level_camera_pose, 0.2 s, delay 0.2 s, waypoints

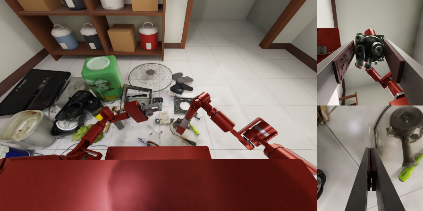R 158 730 308, -9 100 -3, 56 8 83, 0. L -3 511 359, 95 -28 12, -29 -96 2, 39. Base. Camera 884, 0 81 58, 100 0 0
R539682327491600497556508583000 L499628340595472512471404502039 B500500500

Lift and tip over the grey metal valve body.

R551703332497600499544502590001 L499626340594468512468405503034
